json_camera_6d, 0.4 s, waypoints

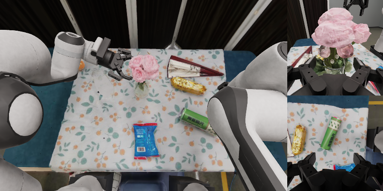R 267 55 571, 2 38 92, -6 92 -38, 85. L -42 -116 715, 93 35 15, -28 90 -35, 84. Camera 854, 1 -37 -93
{"right": {"position": [0.267, 0.055, 0.571], "rotation": [0.998, 0.045, -0.036, -0.055, 0.923, -0.380], "gripper": 0.085}, "left": {"position": [-0.042, -0.116, 0.715], "rotation": [0.257, -0.280, -0.925, -0.278, 0.895, -0.348], "gripper": 0.084}}

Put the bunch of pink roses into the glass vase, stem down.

{"right": {"position": [0.267, 0.055, 0.571], "rotation": [0.998, 0.045, -0.036, -0.055, 0.923, -0.381], "gripper": 0.085}, "left": {"position": [-0.090, -0.133, 0.704], "rotation": [0.252, -0.292, -0.922, -0.278, 0.891, -0.358], "gripper": 0.085}}
